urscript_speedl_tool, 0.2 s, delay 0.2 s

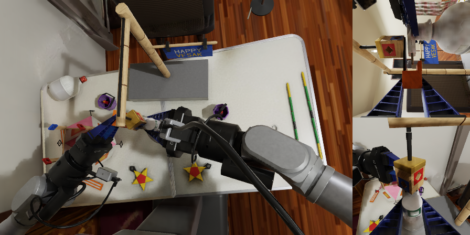R -176 533 48, -95 22 23, 23 2 97, 32. L -264 530 62, 73 0 68, 2 100 -2, 30. Camera 903, -19 98 12, 98 19 0

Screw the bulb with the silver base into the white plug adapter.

speedl(in_tool([0.001, -0.004, 0.002, 0.00, 0.00, 0.00]), a=5) # right
rq_move(255) # right
speedl(in_tool([0.002, 0.001, 0.001, 0.00, 0.00, 0.00]), a=5) # left
rq_move(255) # left
